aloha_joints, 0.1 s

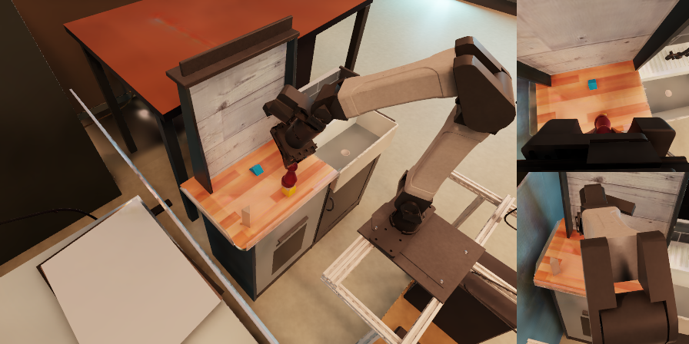R joints 23 86 53 -32 16 30, 294 99 123, 48 -9 -87, -18 -98 0, 27. Camera -52 532 735, 48 -43 -76, -67 -74 0
[0.406, 1.500, 0.929, -0.561, 0.275, 0.526, 0.36]

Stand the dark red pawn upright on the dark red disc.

[0.403, 1.493, 0.929, -0.562, 0.273, 0.525, 0.00]
